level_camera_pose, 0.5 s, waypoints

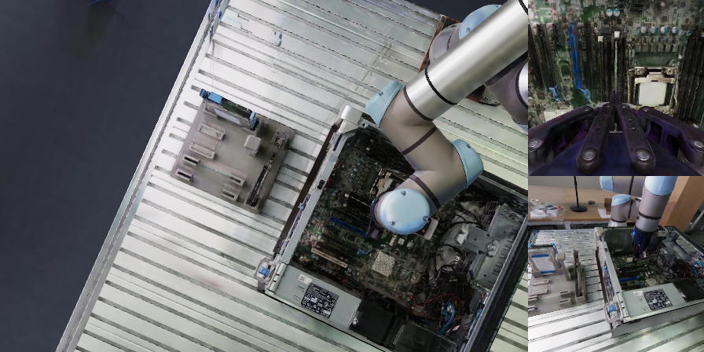R 249 1407 -14, 4 100 -2, 43 0 90, 1. Camera 1494, 0 100 4, 100 0 0
R562852246504600498543500590001

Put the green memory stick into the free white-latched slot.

R562853246504600498543500590000
